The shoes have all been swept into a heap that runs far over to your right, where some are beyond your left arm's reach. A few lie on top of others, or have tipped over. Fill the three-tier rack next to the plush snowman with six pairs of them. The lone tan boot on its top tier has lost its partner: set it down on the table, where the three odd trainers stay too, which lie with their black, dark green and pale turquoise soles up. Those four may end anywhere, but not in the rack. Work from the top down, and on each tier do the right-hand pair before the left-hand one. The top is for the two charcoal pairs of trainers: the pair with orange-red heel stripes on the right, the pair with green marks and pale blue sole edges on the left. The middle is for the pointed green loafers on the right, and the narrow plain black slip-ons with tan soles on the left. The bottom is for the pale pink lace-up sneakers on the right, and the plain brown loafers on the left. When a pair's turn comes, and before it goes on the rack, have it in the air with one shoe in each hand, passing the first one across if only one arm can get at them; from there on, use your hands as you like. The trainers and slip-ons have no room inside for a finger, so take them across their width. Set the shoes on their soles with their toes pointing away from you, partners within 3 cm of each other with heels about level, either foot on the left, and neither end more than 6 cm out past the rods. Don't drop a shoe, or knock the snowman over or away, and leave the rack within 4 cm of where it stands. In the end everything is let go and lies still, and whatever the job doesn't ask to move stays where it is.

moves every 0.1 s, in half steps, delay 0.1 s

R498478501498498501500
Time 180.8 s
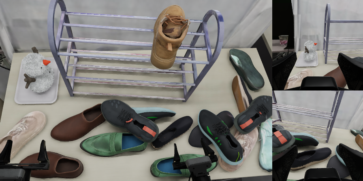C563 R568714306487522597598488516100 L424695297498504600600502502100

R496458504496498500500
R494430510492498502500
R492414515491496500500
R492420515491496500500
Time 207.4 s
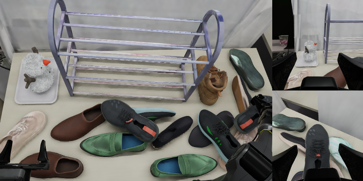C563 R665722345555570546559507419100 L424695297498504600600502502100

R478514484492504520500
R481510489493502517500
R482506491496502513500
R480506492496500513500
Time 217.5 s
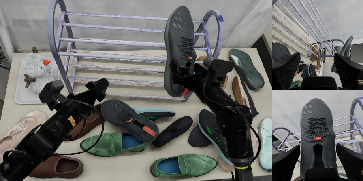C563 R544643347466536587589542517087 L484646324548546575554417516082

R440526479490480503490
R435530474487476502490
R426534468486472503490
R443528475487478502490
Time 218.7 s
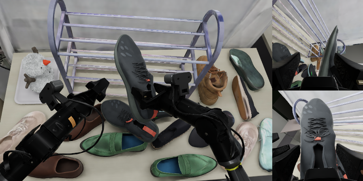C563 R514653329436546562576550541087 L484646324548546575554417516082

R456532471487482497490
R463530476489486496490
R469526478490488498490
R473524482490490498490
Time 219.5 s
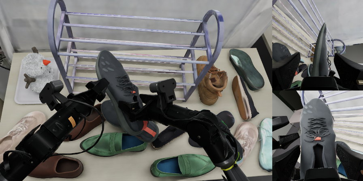C563 R506656321429549551571553547087 L484646324548546575554417516082

R481522489492492497490
R486520494494494496490
R487518497495496498490
R491516500
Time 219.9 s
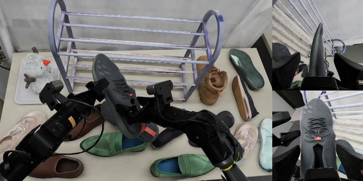C563 R505657319428550548570554548087 L484646324548546575554417516082

R492516502
R492514502
R492514502
R495512503
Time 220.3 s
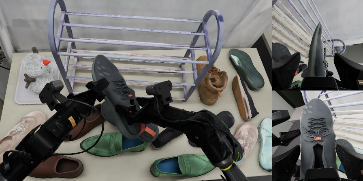C563 R504658319428551548570554547087 L484646324548546575554417516082

R496508502
hold
hold
hold
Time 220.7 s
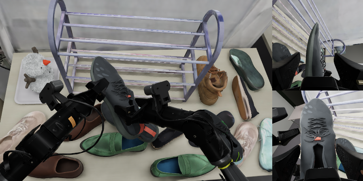C563 R504659319428552547569554547087 L484646324548546575554417516082

L503508505502500499500
L507514510504502496500
L511522517506502495500
L514526520507504492500
L516524528508502494500
L518522536506502495500
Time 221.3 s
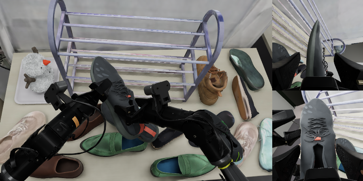C563 R504659319428552547569554547087 L487650326550542575551415513082

L514514527
L512516528
L513516525
L513516525
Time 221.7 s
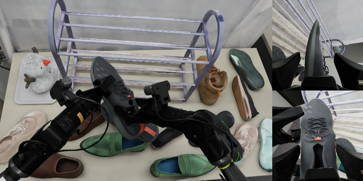C563 R504659319428552547569554547087 L489652331551540576551415512082

L513512521
L512508519
L509504518
L509500518
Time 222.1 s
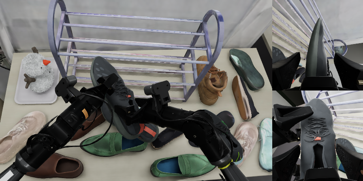C563 R504659319428551547569554547087 L491655334550542576552415512082

L508500516
L507498514
L505496509
L503494505
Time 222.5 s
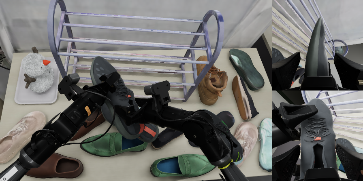C563 R504659319428551547569554547087 L492656336550542576552415512082

L502494504503500496460
L502492504503500496460
L502494504503500496460
L499494503504500498460
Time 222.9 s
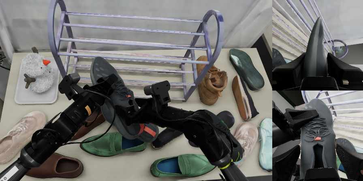C563 R504659319428552547569554548087 L492656336551541576551415512046

L499496503502500499460
L501496502501500497460
L501498502501502497460
hold
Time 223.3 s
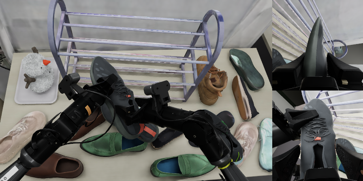C563 R504659319428551547569554548087 L492656336551541576551415512046

hold
hold
hold
hold
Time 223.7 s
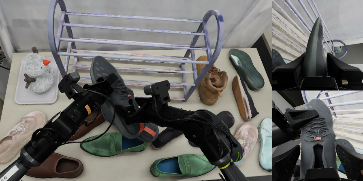C563 R504659319428551547570553548087 L492656337551540576551415511046

R499500498497500499514
R499500498497500499514
R501500497500500500511
R502508499 L501492497
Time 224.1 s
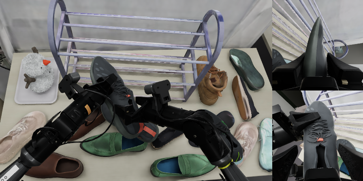C563 R504657319427550547569555547099 L492657337551541576552415512046

R502510499 L501488497
R501512502 L501488497
R501512502 L501490497
R516502492 L501490497
